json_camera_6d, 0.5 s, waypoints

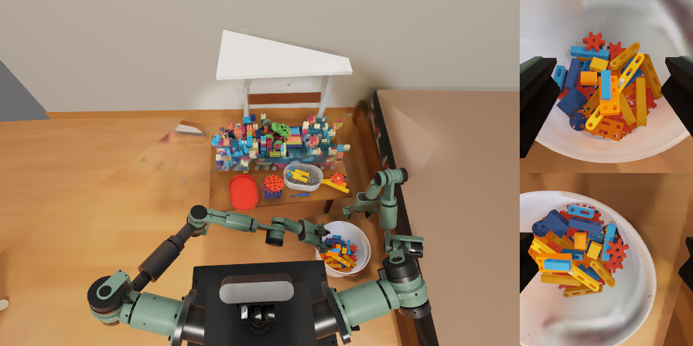R 452 204 1351, 2 55 83, 100 -5 1, 75. L 313 308 1319, 73 37 58, 1 84 -54, 60. Camera 1263, -2 -54 -84
{"right": {"position": [0.452, 0.204, 1.351], "rotation": [-0.043, -0.834, 0.551, 0.999, -0.046, 0.008], "gripper": 0.075}, "left": {"position": [0.313, 0.308, 1.319], "rotation": [0.687, -0.397, -0.609, 0.008, 0.841, -0.540], "gripper": 0.060}}

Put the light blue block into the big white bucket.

{"right": {"position": [0.452, 0.204, 1.351], "rotation": [-0.044, -0.833, 0.551, 0.999, -0.046, 0.010], "gripper": 0.075}, "left": {"position": [0.307, 0.295, 1.302], "rotation": [0.700, -0.384, -0.602, 0.007, 0.846, -0.533], "gripper": 0.060}}
